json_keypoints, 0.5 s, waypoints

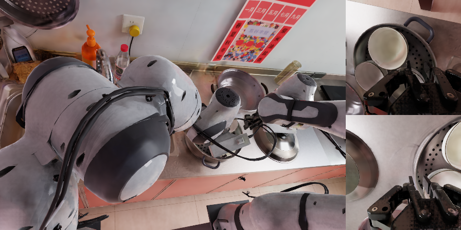R 367 -428 296, 0 0 -100, 5 100 0, 26. L 307 -216 298, 2 -28 -96, -23 93 -28, 33. Camera 2 203 1051, 47 -31 -83, -15 -95 27
{"right": {"points": [367.8, -427.7, 416.3, 366.0, -451.2, 296.4, 368.3, -405.1, 296.2]}, "left": {"points": [305.0, -182.2, 413.4, 301.4, -190.7, 290.8, 313.5, -240.4, 305.5]}}

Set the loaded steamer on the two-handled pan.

{"right": {"points": [368.8, -424.8, 414.7, 367.3, -448.1, 294.8, 369.8, -402.3, 294.6]}, "left": {"points": [329.0, -86.2, 411.3, 320.2, -120.1, 293.3, 335.0, -166.0, 317.8]}}
